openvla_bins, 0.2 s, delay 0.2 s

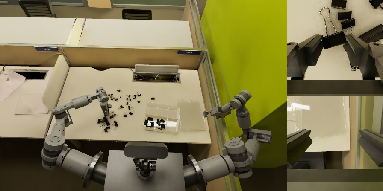R 497 156 1288, -3 32 95, 100 9 0, 74. L -322 151 1551, -1 54 84, 4 84 -54, 37. Camera 1437, 1 -54 -84

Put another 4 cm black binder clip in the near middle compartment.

128 128 128 128 128 128 255 128 124 122 128 128 128 99
